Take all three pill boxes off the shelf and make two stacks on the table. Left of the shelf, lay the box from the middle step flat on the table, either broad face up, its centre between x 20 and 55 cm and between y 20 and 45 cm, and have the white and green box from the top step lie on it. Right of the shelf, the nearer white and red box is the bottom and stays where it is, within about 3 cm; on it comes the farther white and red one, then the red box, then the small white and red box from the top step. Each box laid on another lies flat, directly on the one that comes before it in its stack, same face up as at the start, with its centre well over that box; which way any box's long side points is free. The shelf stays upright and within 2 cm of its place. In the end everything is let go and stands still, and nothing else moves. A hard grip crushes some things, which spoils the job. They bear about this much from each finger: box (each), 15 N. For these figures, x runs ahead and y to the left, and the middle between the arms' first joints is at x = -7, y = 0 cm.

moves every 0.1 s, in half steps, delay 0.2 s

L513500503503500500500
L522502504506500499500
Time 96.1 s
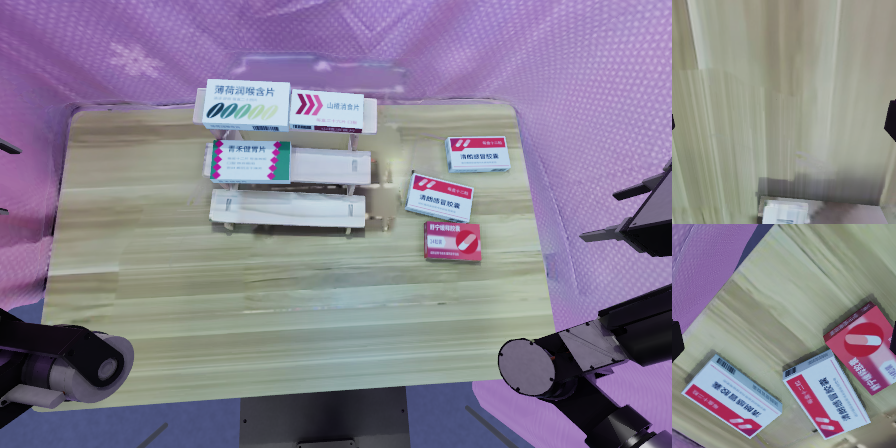C577 R603602276502600501431502428082e560588228 L390600285499600498495502600082e422588232

L545504507510502500500
L561506509513502500500e513524470
L584506512518502499500e513530460
L593508510520504500500
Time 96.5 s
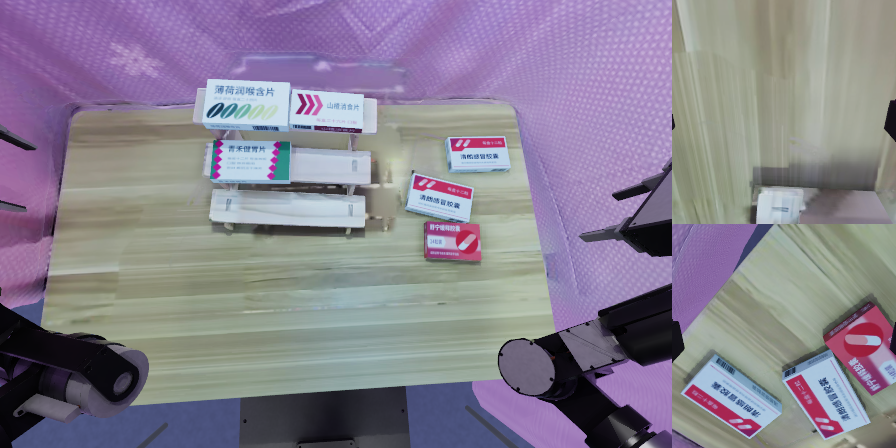C577 R603602276502600501431502428082e560588228 L400600287499600505496495600082e427589228

L604508512520504500500
L607508511520504500500
L610510511521504499500e510530450
L606512510521504499500e495532454
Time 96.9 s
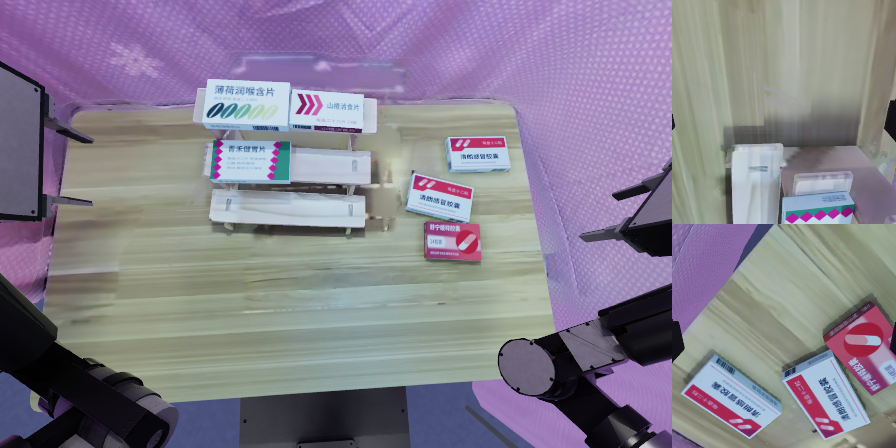C577 R603602276502600501431502428082e560588228 L421601290499598521497479598082e433594218

L603514511520504500500
L603516511520504500500
L606516510520504500500e491522466
L604518509517504501500e480520477
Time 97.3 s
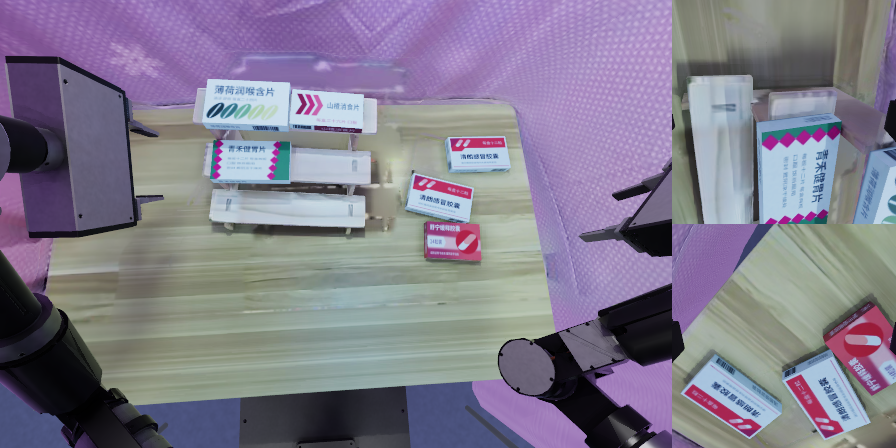C577 R603602276502600501431502428082e560588228 L444602294500593537498463593082e436599209

L588520507513506503500
L574520506512504501500
L550518503507502500500e471508505
L533516500e456506522
